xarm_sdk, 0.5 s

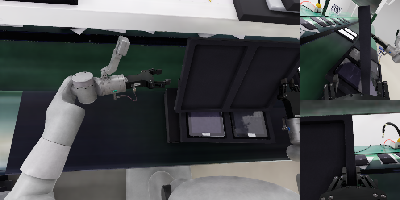R 392 -386 270, 99 -1 12, 0 -100 -1, 19. L 419 90 258, 23 -97 -11, -81 -25 53, 69. Camera 157 198 753, 33 -12 -94, -5 -99 11
right.set_servo_cartesian([391.9, -385.9, 269.7, -2.9, -83.2, -177.4])
right.set_gripper_position(233)
left.set_servo_cartesian([419.3, 90.4, 258.0, 102.3, -57.5, 2.8])
left.set_gripper_position(835)

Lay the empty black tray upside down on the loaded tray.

right.set_servo_cartesian([392.0, -386.4, 270.2, -2.7, -83.0, -177.6])
right.set_gripper_position(0)
left.set_servo_cartesian([413.4, 65.5, 263.3, 93.6, -55.9, 0.8])
left.set_gripper_position(844)
